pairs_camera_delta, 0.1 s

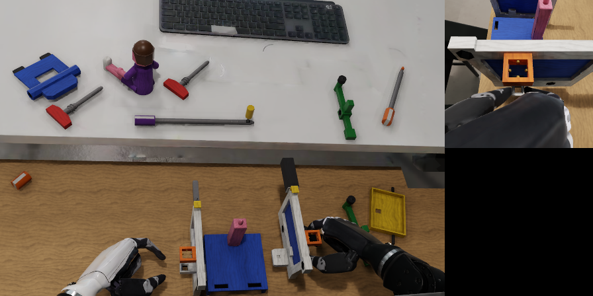R 142 179 854, -78 39 49, -9 -85 53, 15, tips -22 94 166, -22 133 173, -27 102 120, -46 104 116, -64 103 111. L -99 198 813, 79 25 56, -12 -83 55, 26, tips -6 91 164, -5 139 175, 7 99 121, 26 105 118, 44 109 116. Camera 713, 14 -57 -81

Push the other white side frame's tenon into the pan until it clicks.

R: position x=-3 y=+11 z=+4 rotation rx=-0.7 ry=-0.6 rz=+1.6 grip=-15 thumb thumb_x=+0 thumb_y=+0 thumb_z=+0 index index_x=+0 index_y=+0 index_z=+0 | L: position x=+0 y=+0 z=+0 grip=+6 thumb thumb_x=+0 thumb_y=+1 thumb_z=+0 index index_x=+0 index_y=-1 index_z=+0
